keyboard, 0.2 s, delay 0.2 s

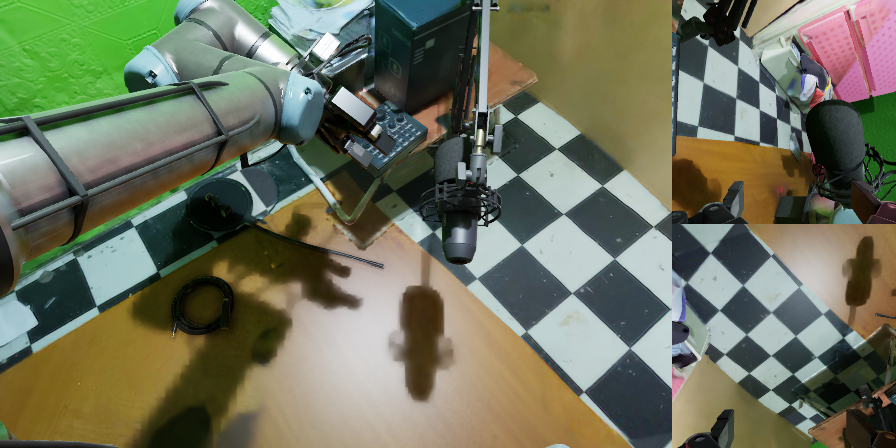R 421 279 180, 7 89 46, -99 0 16, 88. L 52 472 373, 77 45 -44, 26 -86 -43, 87. Camera 842, -2 87 49, 100 3 0

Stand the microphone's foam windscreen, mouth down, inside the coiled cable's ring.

L> d3 r2 w1 k1
